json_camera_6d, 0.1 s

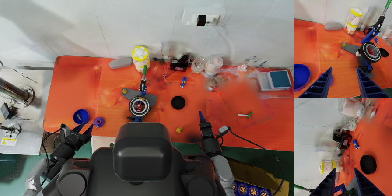R 291 89 1069, -1 -80 60, 26 58 77, 37. L -308 137 1037, 41 -69 60, 89 17 -42, 49. Camera 1244, 0 -31 -95
{"right": {"position": [0.291, 0.089, 1.069], "rotation": [0.965, -0.165, -0.202, 0.261, 0.578, 0.773], "gripper": 0.037}, "left": {"position": [-0.308, 0.137, 1.037], "rotation": [-0.184, -0.706, -0.684, 0.893, 0.171, -0.416], "gripper": 0.049}}

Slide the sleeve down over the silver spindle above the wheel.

{"right": {"position": [0.289, 0.093, 1.082], "rotation": [0.991, -0.094, -0.094, 0.133, 0.667, 0.734], "gripper": 0.036}, "left": {"position": [-0.308, 0.137, 1.037], "rotation": [-0.185, -0.705, -0.685, 0.892, 0.171, -0.418], "gripper": 0.051}}
